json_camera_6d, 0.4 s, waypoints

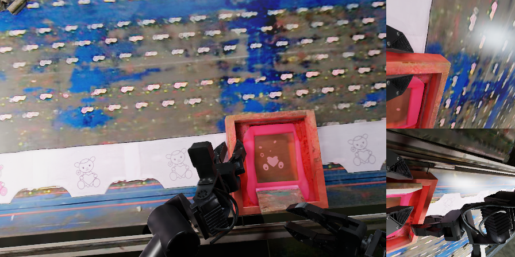R 232 211 855, -78 -24 58, -1 -92 -39, 43. L 103 49 968, 27 -51 82, 90 -15 -40, 34. Camera 994, 0 -19 -98
{"right": {"position": [0.232, 0.211, 0.855], "rotation": [-0.623, 0.308, -0.719, -0.006, -0.921, -0.389], "gripper": 0.043}, "left": {"position": [0.103, 0.049, 0.968], "rotation": [-0.328, -0.847, -0.419, 0.904, -0.153, -0.399], "gripper": 0.034}}

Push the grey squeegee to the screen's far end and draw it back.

{"right": {"position": [0.228, 0.201, 0.890], "rotation": [-0.606, 0.375, -0.702, -0.068, -0.903, -0.424], "gripper": 0.045}, "left": {"position": [0.103, 0.051, 0.969], "rotation": [-0.330, -0.846, -0.418, 0.903, -0.154, -0.401], "gripper": 0.027}}
